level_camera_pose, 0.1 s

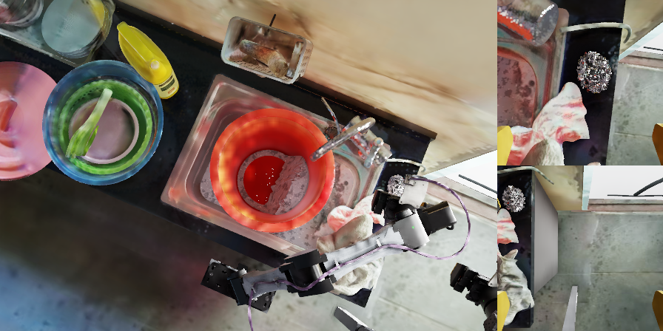R 545 1186 -95, 19 89 42, 92 -1 -39, 93. L 404 1328 94, 14 88 45, 96 -3 -26, 93. Camera 1675, 0 99 14, 100 0 0
R636796226519589542592499461093 L601832274514588545596497474093

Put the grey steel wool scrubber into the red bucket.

L607838276510588547597501477093
